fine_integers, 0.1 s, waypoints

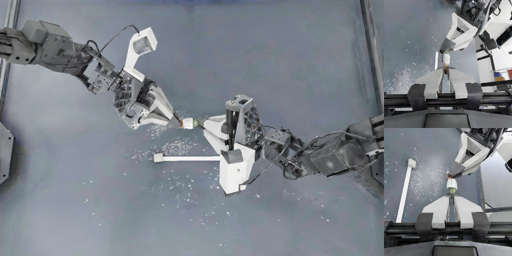R 54 -33 92, 44 80 -41, 65 3 76, 3. L 57 38 96, -42 -80 -43, -69 -2 72, 4. Camera -169 -9 788, 29 1 -96, 0 -100 -1
5417,-3329,9230,-13592,-22189,-16798,280,5655,3807,9636,17041,-10848,994,438

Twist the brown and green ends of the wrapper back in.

5088,-3412,9457,-12428,-23013,-18666,0,5764,3250,9670,16561,-9197,-752,0
